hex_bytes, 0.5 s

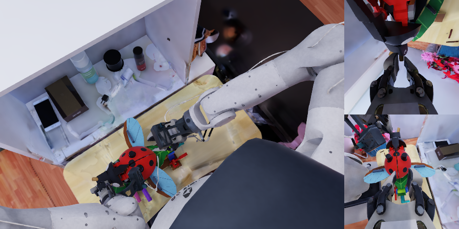R -61 902 178, -79 50 -36, -41 0 91, 27. L -228 931 41, -49 80 35, 31 53 -79, 12. Camera 1150, 0 95 30, 100 0 0

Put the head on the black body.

800800800800800800C8080181D83681F81E7D5FFF
